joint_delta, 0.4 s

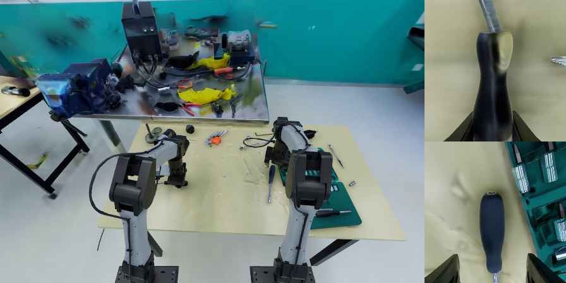R joints -5 120 99 -66 1 13, 413 -269 69, 5 -1 -100, -31 -95 0, 53. L joints -13 116 83 -59 -2 -102, 355 157 23, -4 5 -100, 100 -2 -4, 26. Camera -113 -15 809, 68 2 -74, 1 -100 -3

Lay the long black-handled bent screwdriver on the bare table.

R500500500500500500499 L487442581388496627474
